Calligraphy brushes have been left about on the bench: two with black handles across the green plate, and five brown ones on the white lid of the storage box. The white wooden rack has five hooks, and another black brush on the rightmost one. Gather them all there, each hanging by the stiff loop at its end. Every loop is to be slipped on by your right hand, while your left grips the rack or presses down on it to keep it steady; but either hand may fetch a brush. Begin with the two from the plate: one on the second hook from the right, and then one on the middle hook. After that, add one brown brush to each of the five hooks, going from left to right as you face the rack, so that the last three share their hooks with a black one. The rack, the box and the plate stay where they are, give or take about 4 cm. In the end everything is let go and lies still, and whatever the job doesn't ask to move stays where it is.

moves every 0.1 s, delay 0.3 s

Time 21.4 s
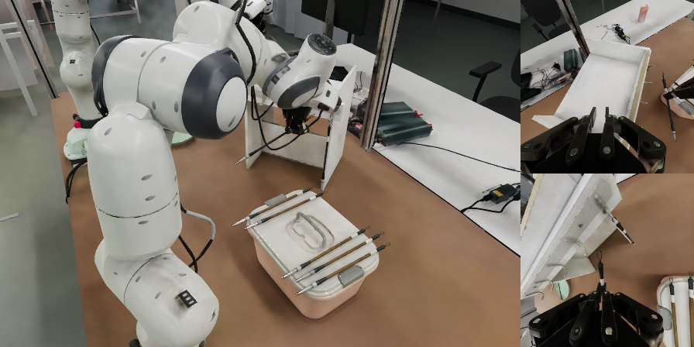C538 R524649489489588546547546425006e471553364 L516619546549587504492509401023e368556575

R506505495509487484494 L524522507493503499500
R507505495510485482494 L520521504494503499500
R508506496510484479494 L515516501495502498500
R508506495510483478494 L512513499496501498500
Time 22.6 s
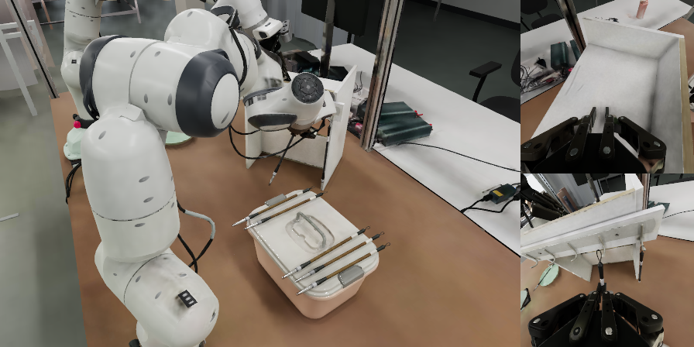C538 R529651491503571570592526469006e469553363 L526638552548588494488500401023e380562581

R514507509501493487494 L501515500
R513507510500495489494 L500518500
R513507509500495490494 L499521500
R513507508500496491494 L498524500
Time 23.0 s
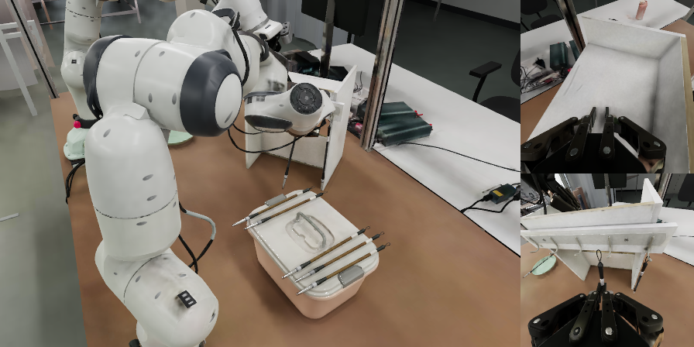C538 R531652492505568573598512482006e470553364 L527639552549587494488499401023e380562581

R513506508500496491494 L498527501
R513506506500497492494 L497528501
R511506504500498493494 L496528501
R510506503500499495494 L496528501
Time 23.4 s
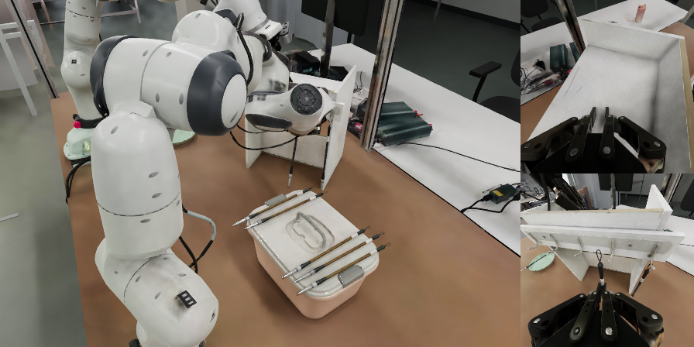C538 R532653494506567574599507486006e471554366 L528639552551586493488499401023e380562581

R509506502500500496494 L495528501
R509505501500500496494 L495528501
R509505501499500496494 L495528501
R507505501499500497494 L495528501
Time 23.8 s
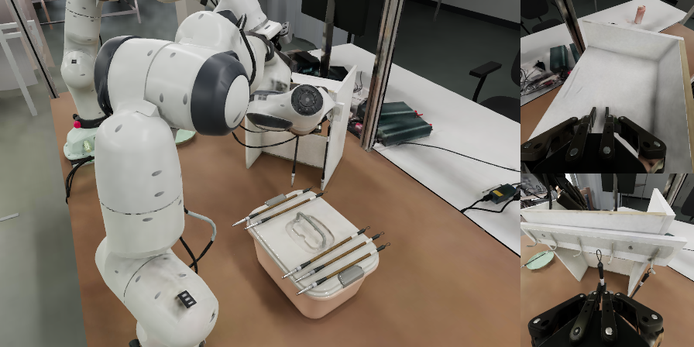C538 R533653495506567574599505488006e472555367 L528639552551586493488499401023e380562581

R505504501 L495528501
R503502501 L495528501
L495528501
L495528501
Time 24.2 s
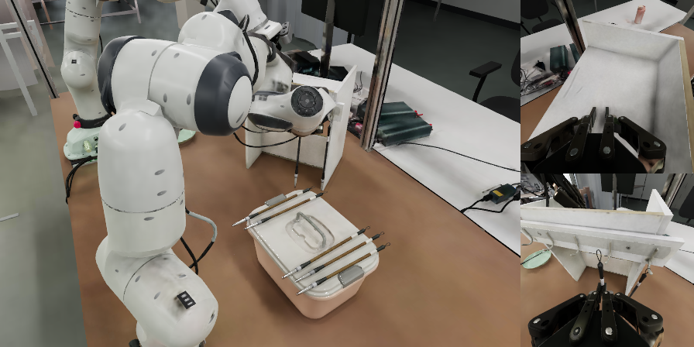C538 R534654495508567574599502488006e473555368 L528639552551586493488499401023e380562581

L495528501
L495528501
L495528501
L495528501
